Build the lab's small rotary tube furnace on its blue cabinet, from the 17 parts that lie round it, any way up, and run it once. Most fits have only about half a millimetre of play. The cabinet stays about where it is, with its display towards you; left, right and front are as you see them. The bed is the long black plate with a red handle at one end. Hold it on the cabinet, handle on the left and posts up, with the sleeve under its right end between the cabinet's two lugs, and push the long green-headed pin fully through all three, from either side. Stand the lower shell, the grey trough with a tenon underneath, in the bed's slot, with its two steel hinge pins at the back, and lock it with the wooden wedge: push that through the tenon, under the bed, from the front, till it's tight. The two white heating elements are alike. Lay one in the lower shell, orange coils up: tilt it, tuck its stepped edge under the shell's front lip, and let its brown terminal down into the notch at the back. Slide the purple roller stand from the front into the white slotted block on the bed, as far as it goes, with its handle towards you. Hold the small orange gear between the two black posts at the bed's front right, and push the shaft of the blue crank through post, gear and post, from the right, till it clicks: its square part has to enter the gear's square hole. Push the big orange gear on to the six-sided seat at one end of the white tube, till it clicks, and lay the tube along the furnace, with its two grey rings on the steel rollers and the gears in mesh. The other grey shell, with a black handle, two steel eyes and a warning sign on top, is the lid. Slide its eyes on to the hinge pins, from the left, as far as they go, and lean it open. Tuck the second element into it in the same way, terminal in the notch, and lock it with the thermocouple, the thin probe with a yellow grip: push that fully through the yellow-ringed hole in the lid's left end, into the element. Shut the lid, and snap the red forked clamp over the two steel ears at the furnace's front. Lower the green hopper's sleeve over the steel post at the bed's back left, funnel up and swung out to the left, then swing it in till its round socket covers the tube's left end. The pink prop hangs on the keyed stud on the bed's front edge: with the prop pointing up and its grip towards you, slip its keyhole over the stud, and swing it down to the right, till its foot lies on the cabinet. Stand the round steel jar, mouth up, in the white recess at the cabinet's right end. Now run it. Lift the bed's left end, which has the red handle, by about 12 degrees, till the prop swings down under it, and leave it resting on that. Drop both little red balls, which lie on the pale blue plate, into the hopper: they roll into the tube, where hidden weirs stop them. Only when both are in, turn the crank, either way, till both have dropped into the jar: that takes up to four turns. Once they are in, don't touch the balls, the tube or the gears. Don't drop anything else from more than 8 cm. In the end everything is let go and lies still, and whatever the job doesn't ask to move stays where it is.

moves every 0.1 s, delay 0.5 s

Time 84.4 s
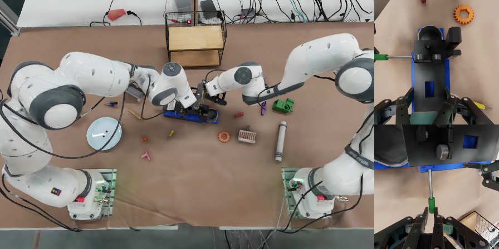C570 R523750392465587534412457519013e625625332 L497749362514599498481501402065e409613315

R499501499 L501505498
R499501499 L501505497
L501505497
L501505498
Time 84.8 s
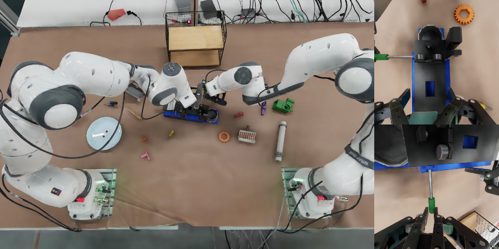C570 R522750392465587534412457519013e625625332 L497749362514599499481501402080e409613315

L501504498
L501502499
L501502500
L500502501
L500504501
L499505501
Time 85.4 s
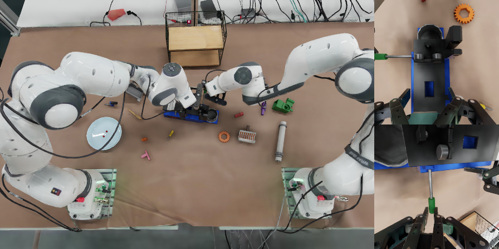C570 R522750392465587534412457519013e625625332 L497750362514599498481501402079e409613315

L500507500
L500507500
L500506501
L500505501
